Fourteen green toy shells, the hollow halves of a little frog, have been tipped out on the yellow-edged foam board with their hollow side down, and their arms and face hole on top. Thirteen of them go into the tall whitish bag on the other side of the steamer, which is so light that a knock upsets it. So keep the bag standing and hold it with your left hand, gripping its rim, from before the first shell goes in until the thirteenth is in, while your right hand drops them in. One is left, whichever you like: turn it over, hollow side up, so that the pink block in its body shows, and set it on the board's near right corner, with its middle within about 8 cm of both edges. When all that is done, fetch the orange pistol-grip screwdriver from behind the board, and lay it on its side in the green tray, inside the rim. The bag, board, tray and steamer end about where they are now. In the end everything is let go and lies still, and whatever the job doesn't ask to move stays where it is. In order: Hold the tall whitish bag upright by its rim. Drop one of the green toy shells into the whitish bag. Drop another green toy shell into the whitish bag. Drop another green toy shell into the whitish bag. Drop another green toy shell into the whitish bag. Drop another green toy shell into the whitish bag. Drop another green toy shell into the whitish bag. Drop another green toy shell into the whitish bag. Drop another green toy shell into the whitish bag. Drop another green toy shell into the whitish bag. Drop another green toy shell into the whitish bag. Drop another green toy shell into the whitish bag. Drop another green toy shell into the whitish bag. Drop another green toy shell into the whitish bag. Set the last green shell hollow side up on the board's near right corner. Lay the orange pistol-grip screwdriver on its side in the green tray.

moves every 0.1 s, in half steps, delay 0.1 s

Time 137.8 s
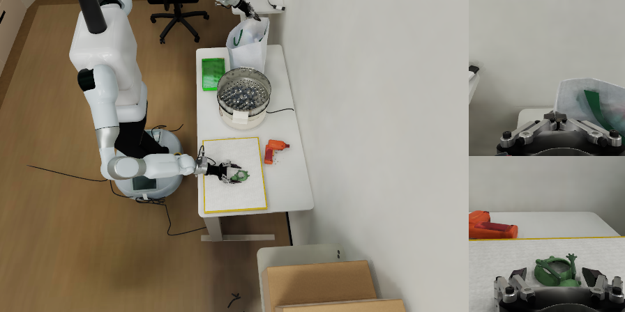C562 R514843400594535496495500400081e384753372 L541782619572570506506503400003e408684622

R516502499500500500460
R508500501500500500460
R502502498500500500460
R500504498500500500460
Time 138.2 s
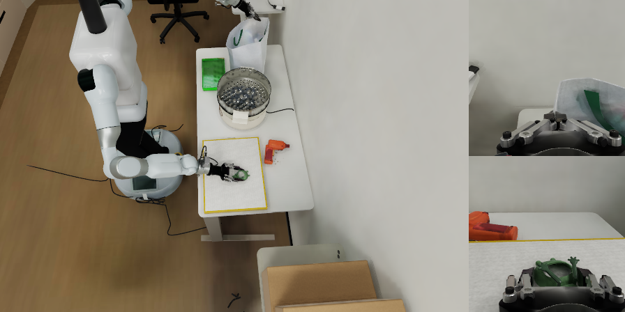C562 R516844400594535496495501400058e385755373 L541782619572570506506503400003e408684622

R500504498500500502460
R498504498500500502460
hold
hold
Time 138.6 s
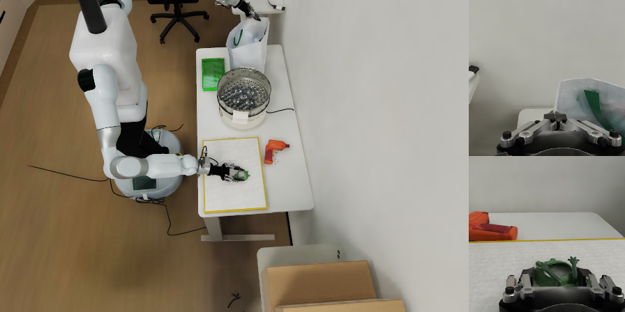C562 R517844400594535496496501400058e385753373 L541782619572570506506503400003e408684622

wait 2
R496478498 L500500500500500500540
R494454498 L500500500500500500540
R495428490470492496490 L504492500500500500535
R493414481440482493490 L510482501500500498516
R488422479430478496490 L492462499500500496505
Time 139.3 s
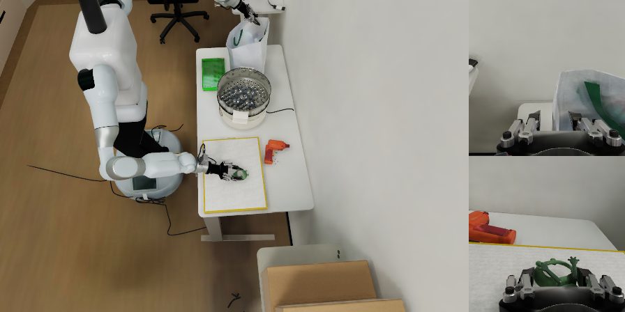C562 R514836398594535494499485401058e384748369 L540784619570571506506503400042e407684622

R486430473426476496490 L470448498
R484442471426476496490 L452440494
R481452466426478496490 L447438490
R478458468426480498490e485468487 L431438484502510500500
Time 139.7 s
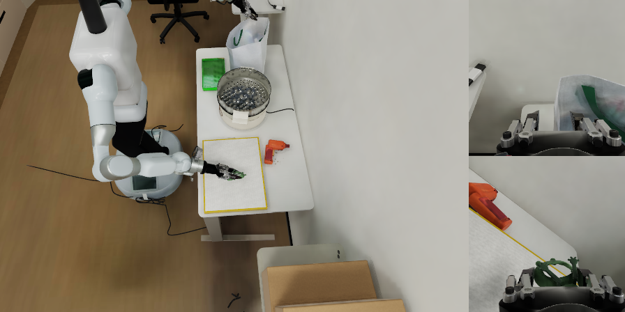C562 R510824392595530492515430430058e383737364 L532773619571570507506503400044e396681626

R476464468426480498490e485472489 L417442479506520502500
R474472468428480498490 L410448475507530507500
R471482466426482502490 L410450471509536507500
R473484466426484502490 L410456473509540507500
